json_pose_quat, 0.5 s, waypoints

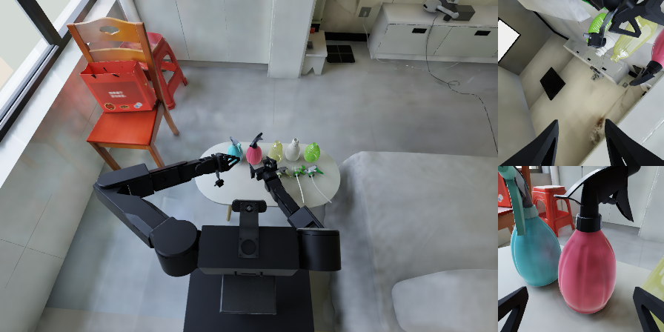R 542 -45 92, 90 42 -14, 42 -91 -1, 99. L 430 64 300, 41 -88 -25, 59 47 -66, 44. Camera -168 -9 1261, 50 1 -86, 1 -100 -1
{"right": {"position": [0.542, -0.045, 0.092], "rotation": [0.145, -0.739, -0.159, -0.639], "gripper": 0.099}, "left": {"position": [0.430, 0.064, 0.300], "rotation": [0.361, 0.149, 0.776, -0.495], "gripper": 0.044}}

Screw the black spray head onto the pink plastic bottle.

{"right": {"position": [0.537, -0.050, 0.090], "rotation": [0.132, -0.741, -0.164, -0.638], "gripper": 0.100}, "left": {"rotation": [0.362, 0.149, 0.776, -0.494]}}
